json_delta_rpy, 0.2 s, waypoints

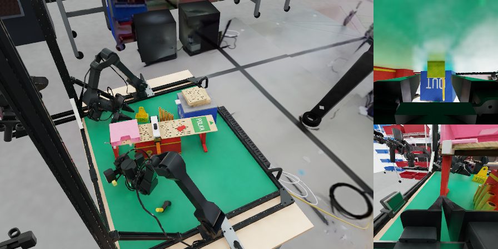R -249 -1 59, -21 96 -21, 98 21 1, 0. L -109 289 36, 78 -42 -46, 48 88 0, 54. Camera -272 -810 1052, 29 64 -71, 91 -41 0

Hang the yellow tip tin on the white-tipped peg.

{"right": {"position": {"x": 0.1, "y": -0.2, "z": -0.2}}, "left": {"position": {"x": 17.5, "y": -6.9, "z": -8.7}, "rotation": {"roll": 0.1, "pitch": 0.0, "yaw": 0.1}}}
